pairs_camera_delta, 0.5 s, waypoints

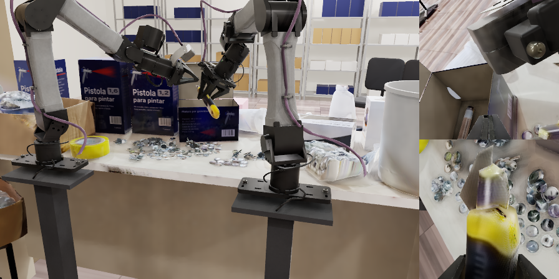R -16 -132 1098, -57 72 39, 72 22 65, 26. L -49 -198 1153, 86 24 44, 21 62 -76, 0. Camera 392, 0 -95 -30

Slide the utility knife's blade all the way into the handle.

R: position x=-1 y=-6 z=+4 rotation rx=+1.1 ry=-0.1 rz=+0.4 grip=-11 | L: position x=-2 y=+9 z=+2 rotation rx=-1.1 ry=-0.4 rz=+1.1
